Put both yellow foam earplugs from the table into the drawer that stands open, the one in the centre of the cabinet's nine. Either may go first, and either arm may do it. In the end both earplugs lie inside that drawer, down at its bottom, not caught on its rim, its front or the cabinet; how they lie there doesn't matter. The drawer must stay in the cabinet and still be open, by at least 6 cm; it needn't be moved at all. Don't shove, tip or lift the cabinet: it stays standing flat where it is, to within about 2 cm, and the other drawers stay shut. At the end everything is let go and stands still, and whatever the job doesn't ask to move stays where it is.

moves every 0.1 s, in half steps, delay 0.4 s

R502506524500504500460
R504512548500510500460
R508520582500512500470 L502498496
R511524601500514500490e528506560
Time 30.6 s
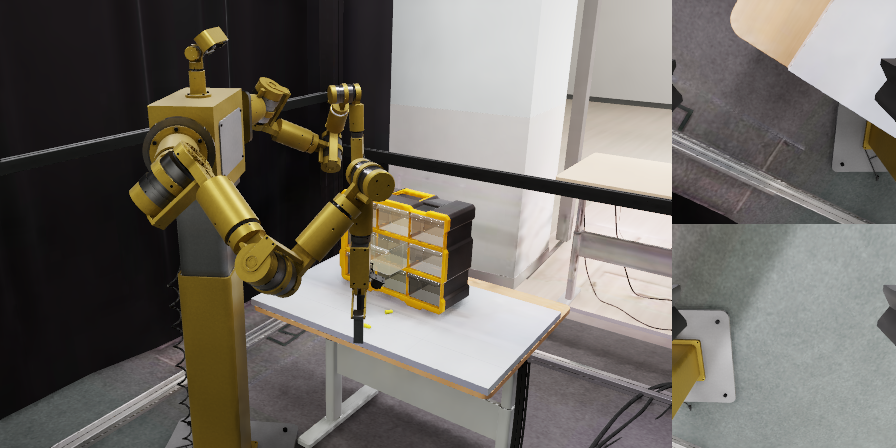C520 R516686580500600502492502400092e475634547 L520682814504600497493498400092e495637855

R511526617500514500500e531502569
R513526615498516500500
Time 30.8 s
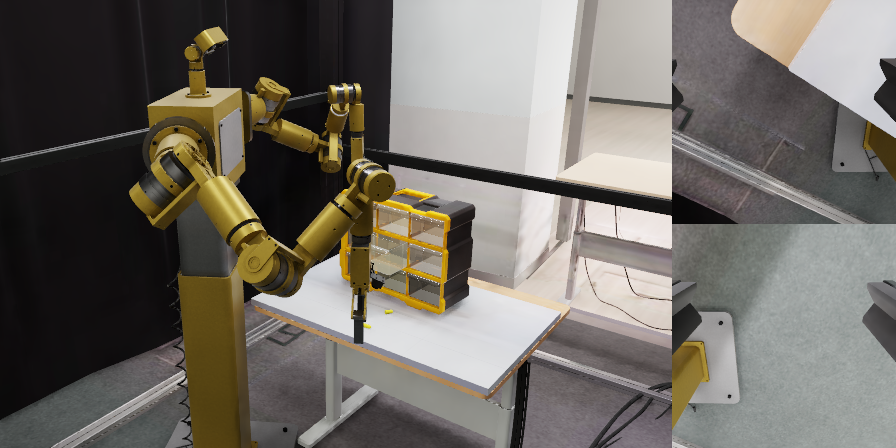C520 R517687583500600503490502401071e476635550 L520682814504600498493498400092e495637855

R512526625500516500500
R510528630500516502500
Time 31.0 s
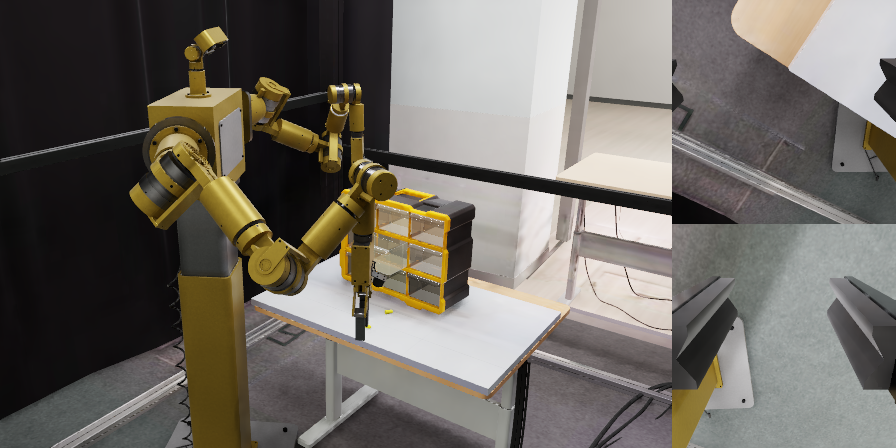C520 R518690592500600502483502401048e479637556 L520682814504600498493498400092e495637855

R510530626500516502500
R508530628502514500500e511498593
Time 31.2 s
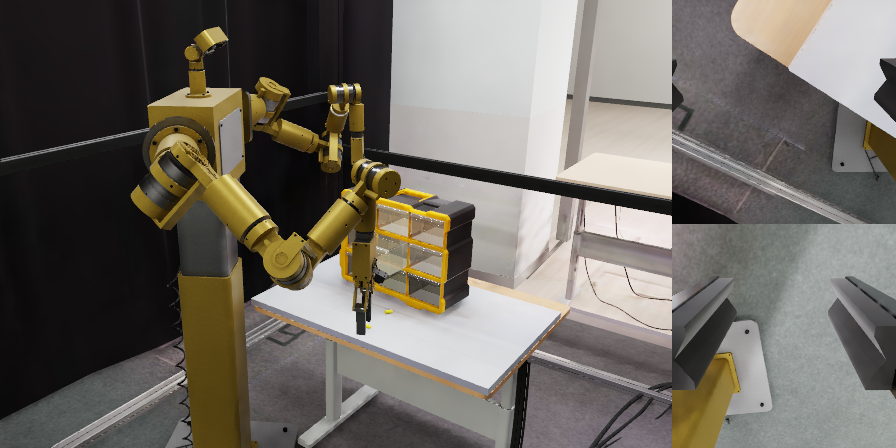C520 R520693603500600501477501403049e482638563 L520682814504600498493498400092e495637855

R507536624502514500500e504496590
R509540618500512502500
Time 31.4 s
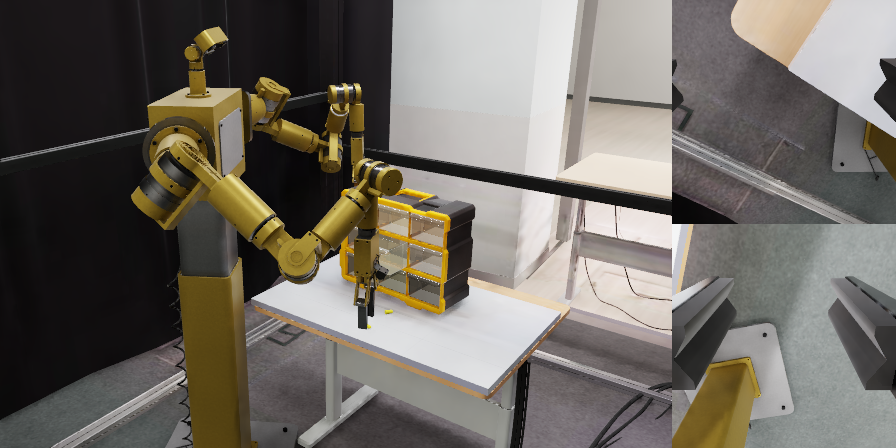C520 R521696616500600500470500405049e484639574 L520682814504600497493498400092e495637855

R504542610500510502500
R503542598500508502500
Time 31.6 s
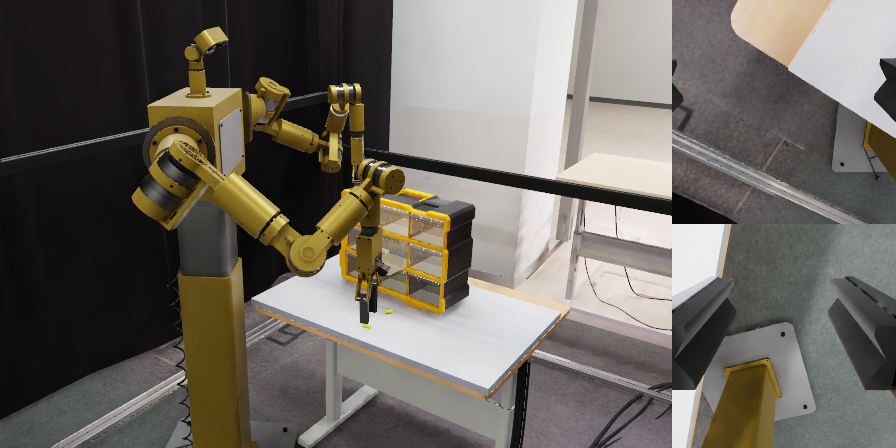C520 R523699629500600500463500407049e485640585 L520682814504600497493498400092e495637855

R501534576
R497526558500502502500
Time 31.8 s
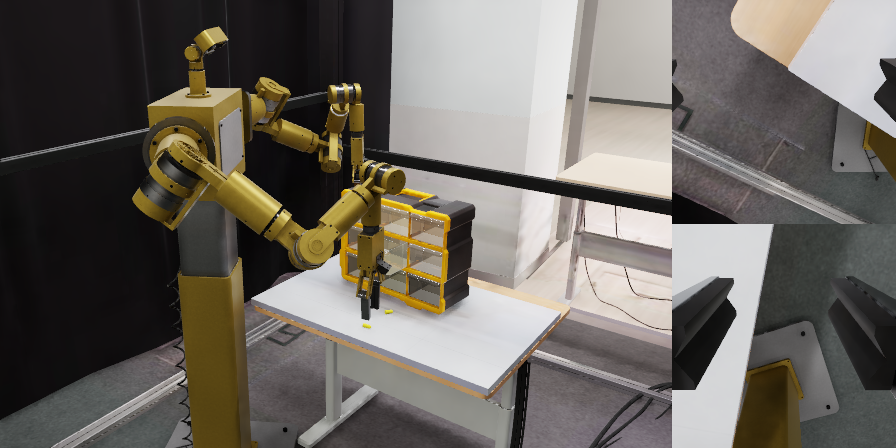C520 R525704641500600500458501409049e486640594 L520682814504600497493498400092e495637855

R497514530
R495502511
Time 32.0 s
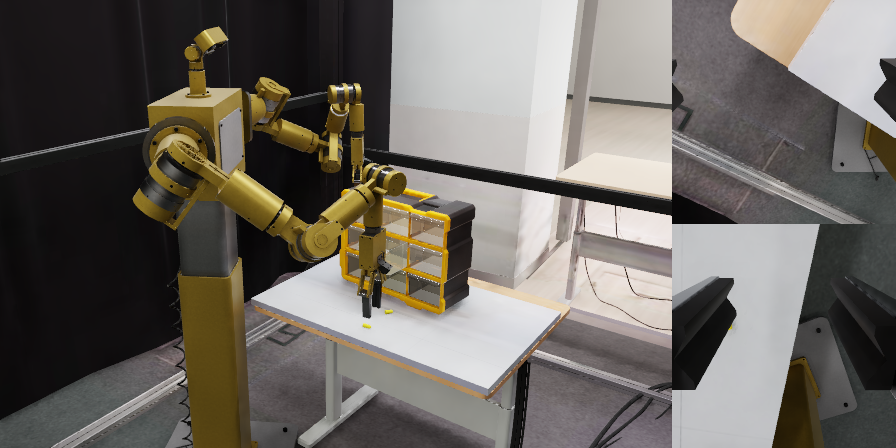C520 R526709652500600500455500411049e485639604 L520682814504600497493498400092e495637855

hold
hold
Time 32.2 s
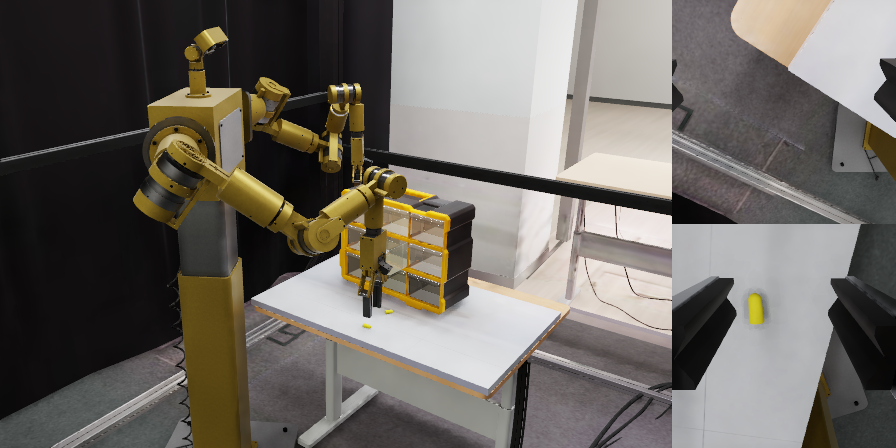C520 R527712659500600500454500411049e484638610 L520682814504600497493498400092e495637855

R491516509500498500491
R482534520500494500491
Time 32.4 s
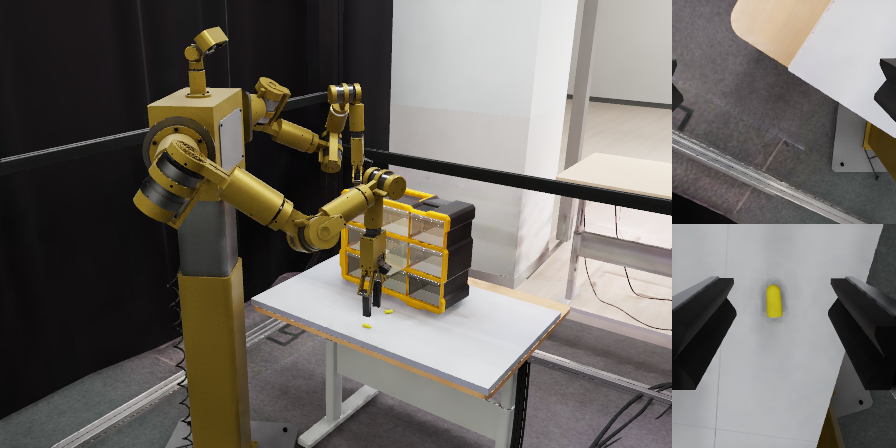C520 R527713662499600500454500411049e484637613 L520682814504600497493498400092e495637855

R482548518500494500494
R485554511
R488546505
